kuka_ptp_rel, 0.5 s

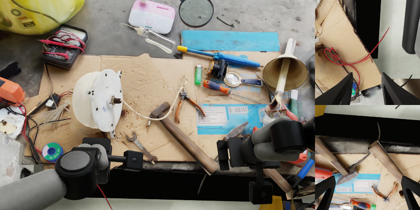R joints -21 82 -19 -142 -22 -47 -83, 312 -177 190, 2 0 -100, 1 100 0, 89. L joints -65 67 -82 -133 -2 52 -55, 318 172 143, 1 0 -100, -100 8 -1, 38. Camera 165 77 844, 42 -8 -90, -6 -100 6

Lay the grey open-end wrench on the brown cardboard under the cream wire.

L: PTP_REL {A1 0.39, A2 -17.73, A3 0.92, A4 18.55, A5 -12.21, A6 -24.77, A7 -9.00}
L: GRIP(33.8)
